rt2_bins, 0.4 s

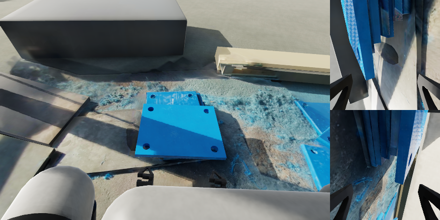R 351 -171 193, 90 -9 -42, 43 2 90, 84. L 362 132 185, 90 -3 -43, -43 4 -90, 85. Base. Camera 61 60 943, 69 0 -72, 3 -100 3

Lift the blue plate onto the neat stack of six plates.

1 128 128 128 128 128 128 14 128 128 128 128 128 128 13 128 128 128
